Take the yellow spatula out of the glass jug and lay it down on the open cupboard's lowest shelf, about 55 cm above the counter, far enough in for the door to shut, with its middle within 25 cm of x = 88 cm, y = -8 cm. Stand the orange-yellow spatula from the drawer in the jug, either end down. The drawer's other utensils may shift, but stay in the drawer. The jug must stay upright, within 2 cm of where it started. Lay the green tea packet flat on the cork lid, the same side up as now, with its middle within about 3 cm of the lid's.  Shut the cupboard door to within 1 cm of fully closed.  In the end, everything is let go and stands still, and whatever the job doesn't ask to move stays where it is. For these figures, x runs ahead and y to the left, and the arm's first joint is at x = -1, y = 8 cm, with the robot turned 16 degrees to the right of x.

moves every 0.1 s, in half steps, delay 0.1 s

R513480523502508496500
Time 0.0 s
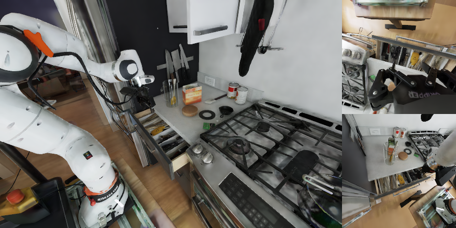C534 R456614427512599490430516569089e399508331

R524460545506516494500
R547428584511528485500
R566406613517536481500
R579398632523540475500
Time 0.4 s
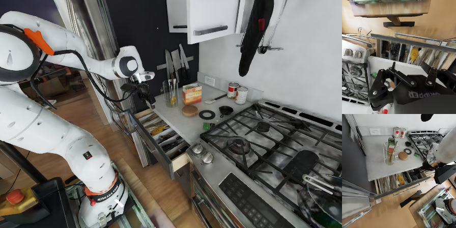C534 R458610431514599493434515573089e399508332

R584398640526542471500
R581412636532538466492
R577424634538534462492
R566442619542528458489
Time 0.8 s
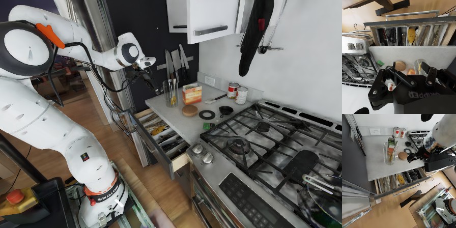C534 R469595448529596502451513586087e403508338

R560454607544524456495
R551464591546520456491
R546472582546516454495
R544478574546512454491
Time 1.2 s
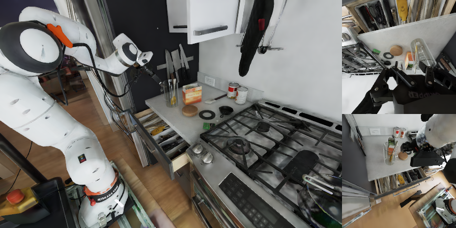C534 R478586466554582518465502594072e405508344

R542484568546512454495
R540486566546510454491
R538484568546510456495
R531486562540506464492
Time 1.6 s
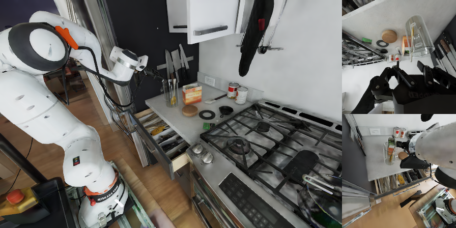C534 R485584475575559530470490595063e406509348

R529484557534506470500
R524482541523506483500
R518482529514504491500
R513484519508502496500
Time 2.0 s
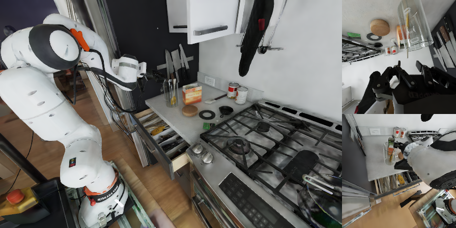C534 R487584481582543536469480593057e411509352

R513484513506502496500
R511486509504502496500
R509488510
R506492508
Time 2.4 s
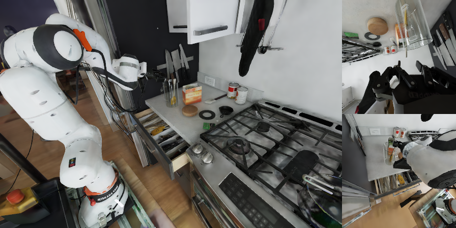C534 R488582482583541537469478593057e412509352

R506496506
R504500504
hold
hold
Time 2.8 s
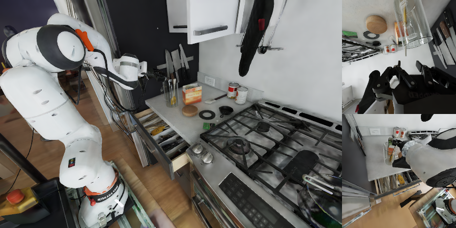C534 R489581483584541537470478593057e413509353

hold
hold
hold
R512516505503500488493
R525532515505500478493
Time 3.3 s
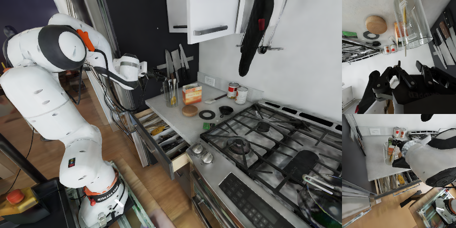C534 R489581483584540537470478593056e415510354

R539550522507498476487
R548568528505498480493
R552566529503498490489
R550558531500500498495
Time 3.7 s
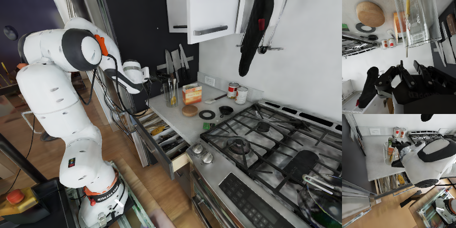C534 R495585485589526538466479592043e423511357

R532538528500500502495
R517522521
R505512512498498502463
R496506506498498500463
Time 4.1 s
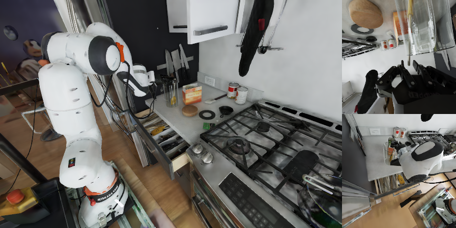C534 R501590489589525538467478592036e433514361

R494504502496498500466
R494504502496498500476
R498504500498500500486
R502504498498500500493
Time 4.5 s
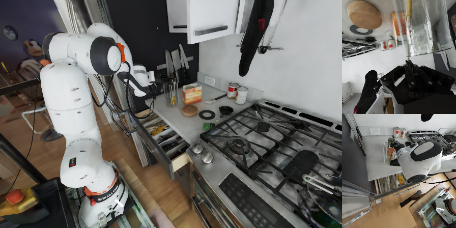C534 R500591490589525539466478592008e434515362

R502504496498500500493
R502504496498500500493
hold
hold
hold
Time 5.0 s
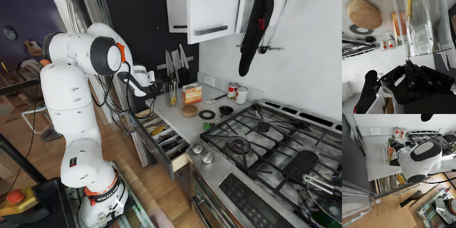C534 R500591489589525539466479592007e434515362

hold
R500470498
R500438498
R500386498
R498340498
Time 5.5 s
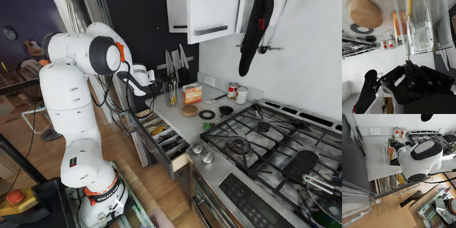C534 R500590489589526538466480592007e433515362

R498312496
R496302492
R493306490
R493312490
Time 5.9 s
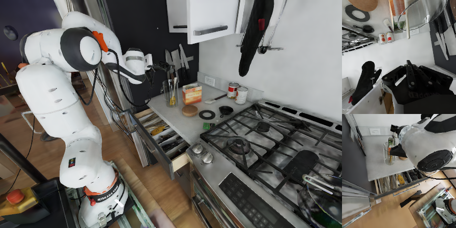C534 R501568490589527538467480592000e423511356

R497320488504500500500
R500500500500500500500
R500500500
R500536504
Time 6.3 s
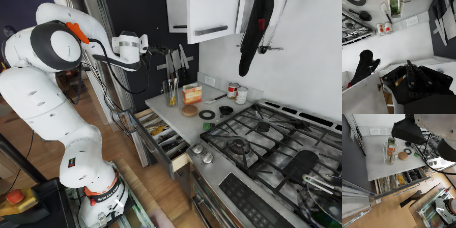C534 R500544489589525538467480592000e413509352

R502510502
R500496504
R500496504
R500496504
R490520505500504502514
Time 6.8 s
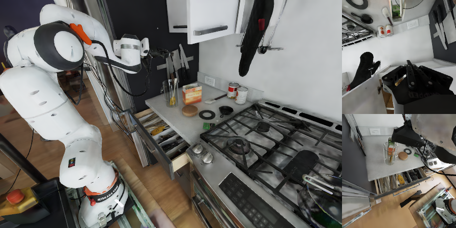C534 R500547489589526538467481592000e414509352

R480544505498506506510
R464586504493512510527
R454620502489516515518
R446644501485518517535
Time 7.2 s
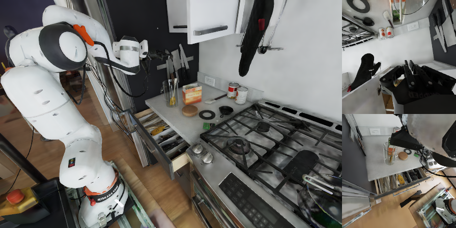C534 R498553490589529535469482593018e416510354

R440652503485518517525
R450632503487516515525
R460610504491514515516
R476570503494512508507
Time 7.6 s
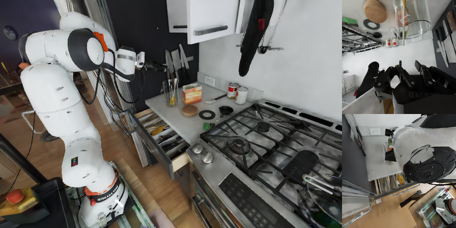C534 R490572490589538526476488596054e423512359

R490536503498508504500
R496512504500506502500
R498500504
R498496504
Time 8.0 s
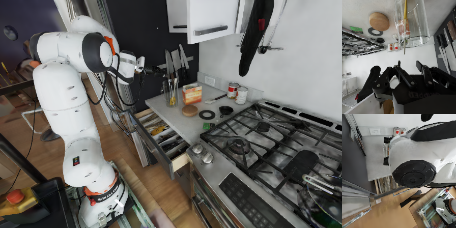C534 R488579490588541523479490597058e427513361

R496498502
R496500502
R496502502
hold
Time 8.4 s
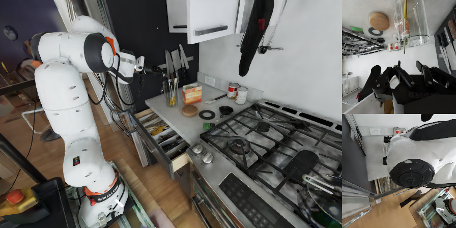C534 R488579490589541522481490598058e427513362

hold
hold
hold
hold
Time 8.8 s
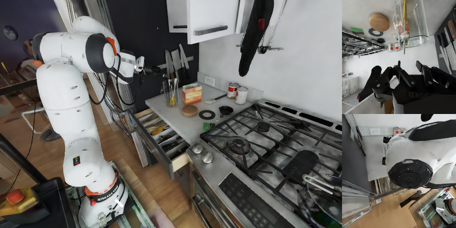C534 R487579490589541522481490598058e428514363

hold
R518514505500500498495
R534532508500500498495
R553552513500500500490
R567566516500500502494
R565562519498500502491
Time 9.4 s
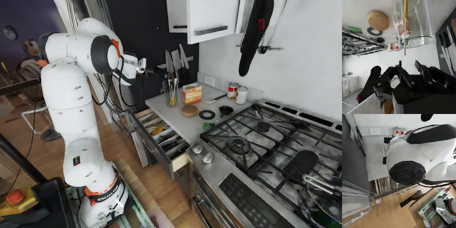C534 R492582491589539522481490598049e431515364

R557554521
R547542522500498504492
R541532520500498502495
R527518517
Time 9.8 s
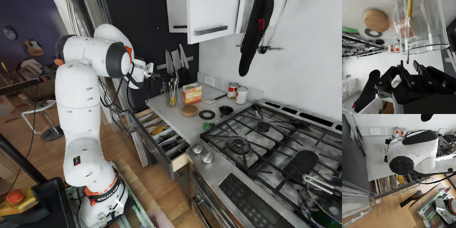C534 R501590492589540521482490598039e439519368

R515510513
R505504510502498502463
R500500508502498502463
R500498506500498500466
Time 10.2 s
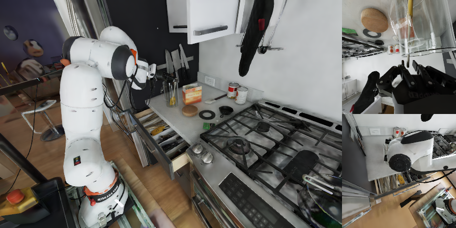C534 R503592494589540521482490598029e441521369

R500500504500498500476
R500502502500498502486
R500502500500498502492
R500502500500498502493
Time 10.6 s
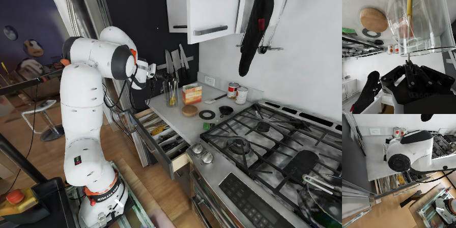C534 R503592494589540521482490598008e441521369

R500502500500498502493
hold
hold
R498500496
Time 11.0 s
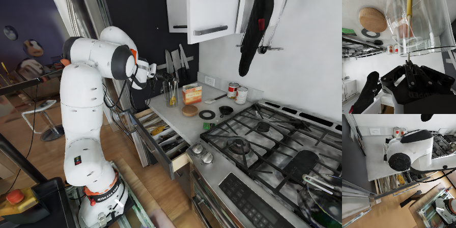C534 R504592495589540522481489598008e441521369

R498500496
R498470494
R498440494
R500392492
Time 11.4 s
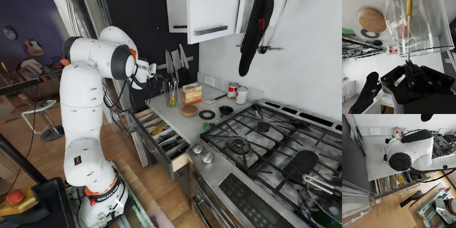C534 R503592495588541522480489597008e440520369

R501350490
R501326490
R499320488
R499324488
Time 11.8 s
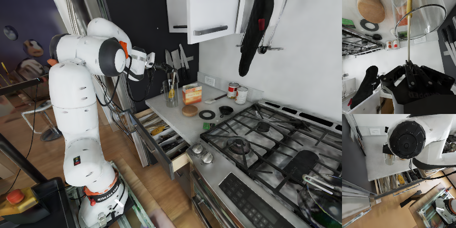C534 R504573495588541523481488597008e435516365

R499330490
R501334490
R505338488498502500493
R514352469512508505493
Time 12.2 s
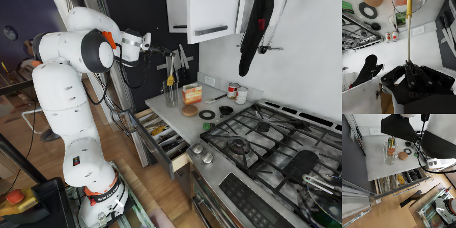C534 R503546495589540523480488597008e428513361

R523364451524516509493
R532396432539522512493
R538420424547524512493
R540440418553526513493
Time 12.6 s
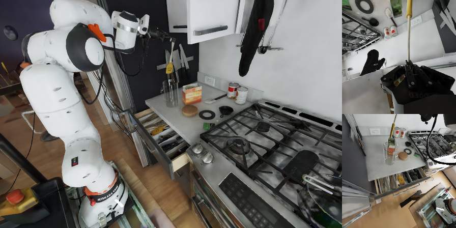C534 R506526489588540524486474595008e423511357

R537454414555528513493
R535460410555530513493
R531464406557532513493
R531464406557532513493
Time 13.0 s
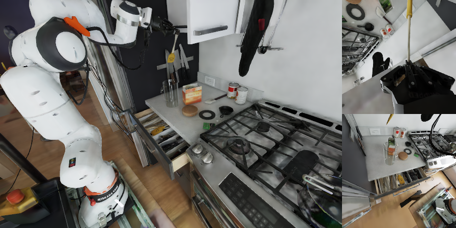C534 R512516480588540526499447585008e415509352

R529466406557532513493
R531468408557530513493
R531468410557530513493
R531470410557530513493
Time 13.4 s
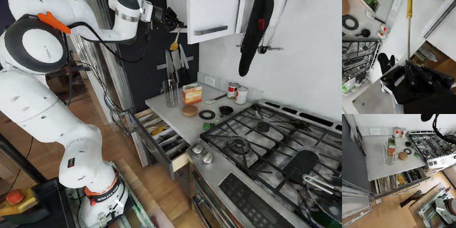C534 R517508468589538526514425565008e408508347

R531472412557530515493
R531472414557530515493
R532472416557530517493
R532474418555530517493
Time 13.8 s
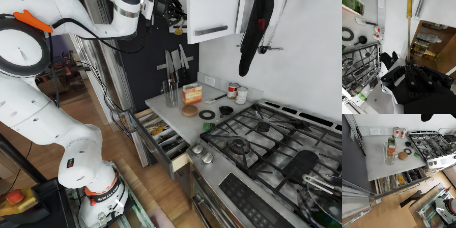C534 R522500456590536525526411538008e403508344

R532474420555528517493
R527484434547524514493
R523492447541520512493
R514506467524516509493
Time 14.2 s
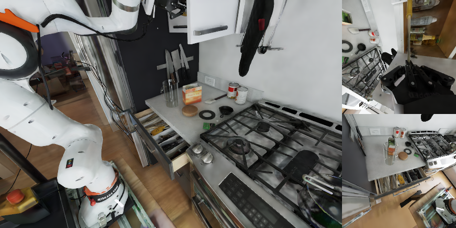C534 R527493446590535524533407512008e400509342

R507518482514510507493
R502524494506506506493
R502526496502504506493
R502524496502504506493
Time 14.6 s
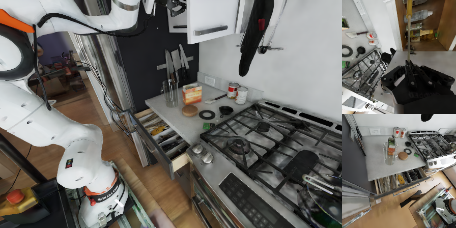C534 R528491443591535524535406501008e398509341

R504524496500504506493
R504520496500504504493
R502514498
R498508500
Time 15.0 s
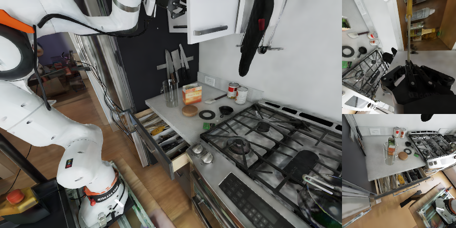C534 R529493442590536524537407500008e398509341

R496502500
hold
hold
hold
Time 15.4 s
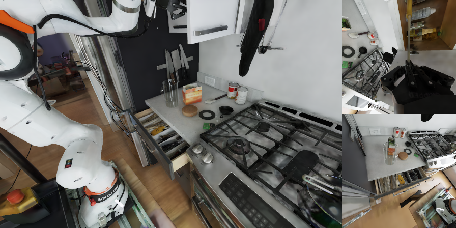C534 R528493442590536523537407500008e398509341

hold
hold
hold
hold
hold
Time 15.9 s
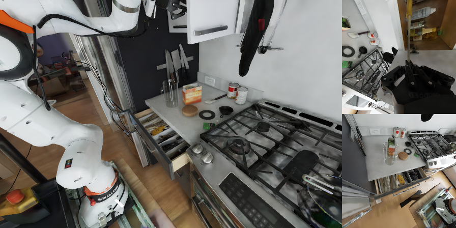C534 R528493442590536523537407500008e398509341

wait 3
R529502514
R557504525500502500493
R603510549
R644510568500502500493
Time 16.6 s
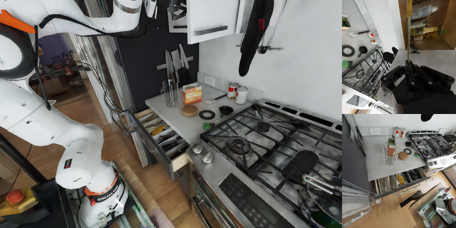C534 R530495442590537522538407500008e401509343

R661508584
R663506593
R656504602
R646502606504496502493
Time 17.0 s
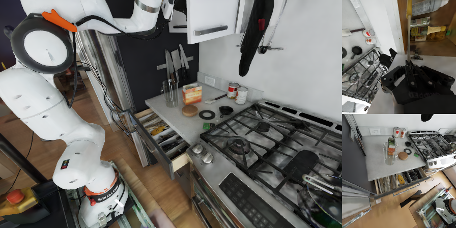C534 R549498451591537519537407502008e419509349

R628504609500490502493
R616510610498484502493
R602516611492478500493
R594518607486474499493
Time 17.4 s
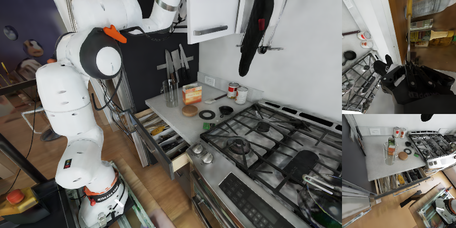C534 R565499462590538521538408503008e442516357

R573526586488478499493
R554534567490482499493
R533528546494490496493
R516512535496492496493
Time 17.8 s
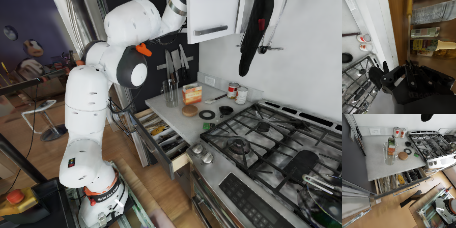C534 R575504471587540527539408511008e454525364

R508494532496494494515
R506486532496494494515
R509482528481488489530
R511484525465482486521
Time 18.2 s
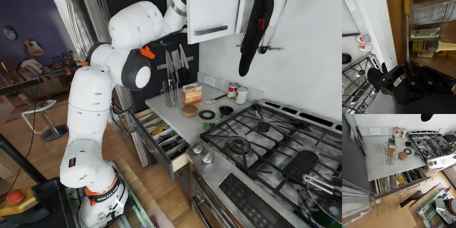C534 R576503472587540528538408512021e456527366

R513488519449476481527
R513490515443472479517
R511494513439470477522
R509498512437470477516
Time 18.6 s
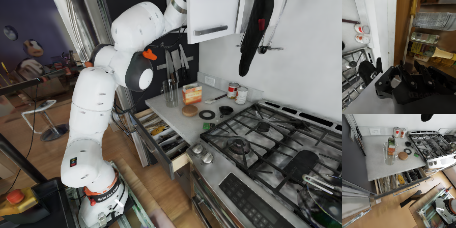C534 R577499472587539529529411535049e457529368

R505506512439472477508
R501512510439472479500
R501514512455480484500
R501514512471486490500
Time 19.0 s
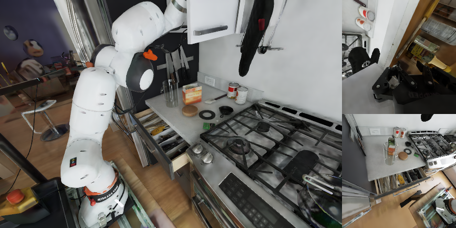C534 R578498471587539529515422561062e457529368

R499516514484492493500
R499516516488494495500
R497516516490494495500
R497514516492494494500
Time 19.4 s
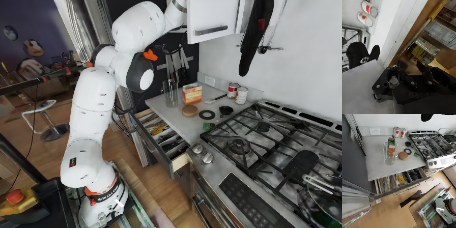C534 R578498470587539529512426566062e458529367

R499510516494496496500
R501504512496498496500
R500498508
R500498508
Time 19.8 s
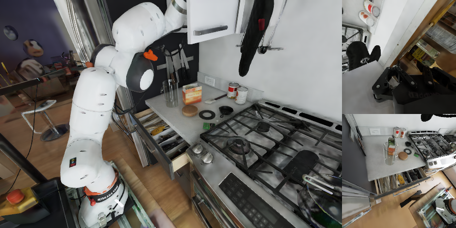C534 R577500472587540528510428569062e458529367

R500498508
R502500506
R502498504
R504498500
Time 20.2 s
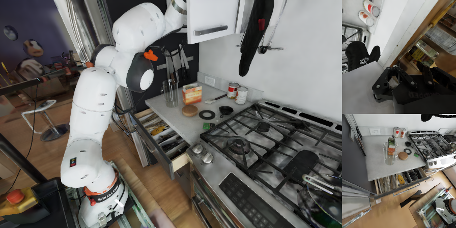C534 R577500472587539529509429569062e458529368

R504496500
R504496498
R502496498
hold
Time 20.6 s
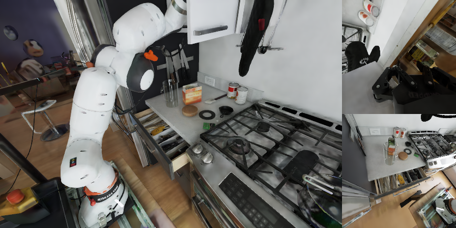C534 R577500472587539529509428569062e458529368

hold
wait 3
R472490495
R443478489
R396466467496496498500
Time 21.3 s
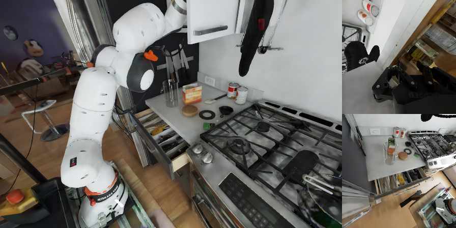C534 R577499473588538529508428569062e456528367

R355462444490492497500
R337478403476486491488
R333504367461482484488
R341540340449480481481
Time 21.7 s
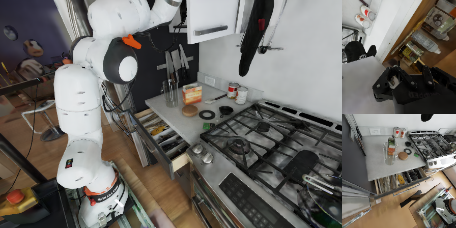C534 R560485471585533540497427568055e444518358

R352590324441482479491
R366634315437484481482
R376650306437484483490
R377646304441482485482
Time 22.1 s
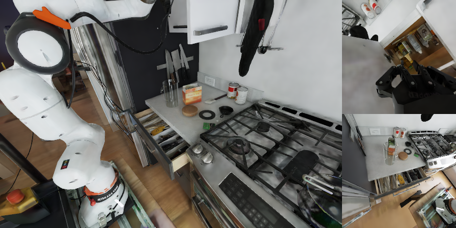C534 R540475458583528548475442577039e416508347

R368618313447476483491
R354584324451470481483
R347568332453466480491
R355564335453462480483
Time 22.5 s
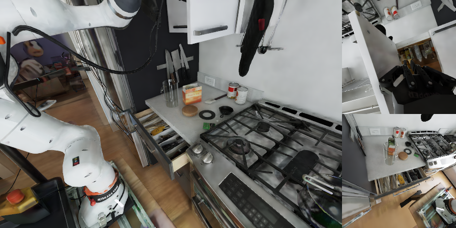C534 R522486431580531551457472586016e391511326

R365568337453460482491
R425568336461454488491
R479566337470448492500
R542564356480444497500
